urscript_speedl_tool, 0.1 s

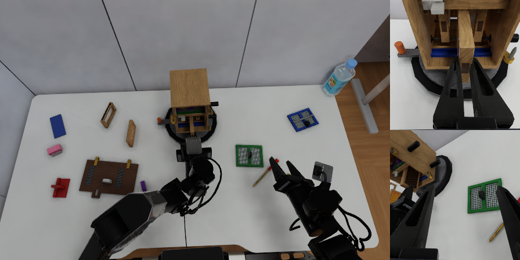R 235 701 225, -23 32 92, 82 57 1, 66. L -14 786 346, -7 20 98, 100 0 8, 12. Camera 879, -1 91 42, 100 1 0

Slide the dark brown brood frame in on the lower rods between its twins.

speedl(in_tool([0.000, 0.000, 0.000, 0.00, 0.00, 0.00]), a=5) # right
rq_move(78) # right
speedl(in_tool([0.002, -0.004, 0.021, 0.00, 0.00, 0.00]), a=5) # left
rq_move(255) # left
